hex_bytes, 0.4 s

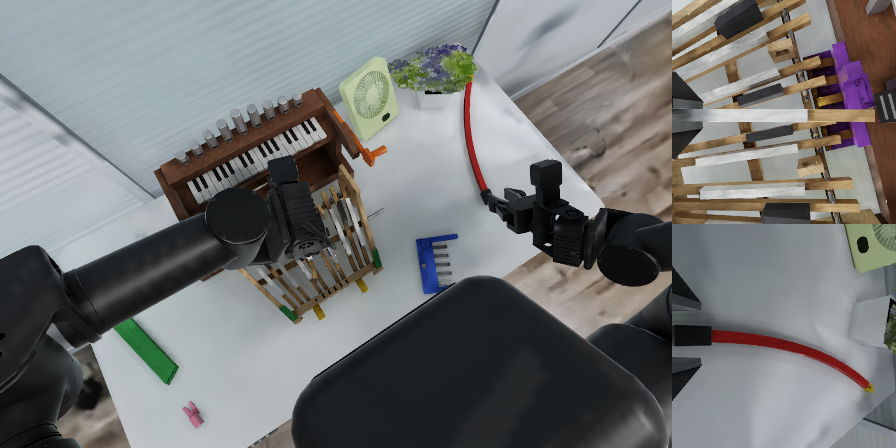R 379 783 317, -19 72 66, 95 -2 30, 36. L -57 702 173, -1 100 0, 95 1 30, 9. Camera 848, 0 95 31, 100 0 0

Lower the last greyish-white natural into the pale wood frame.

800800800800800800A6281186C8E17FF80352FFFF
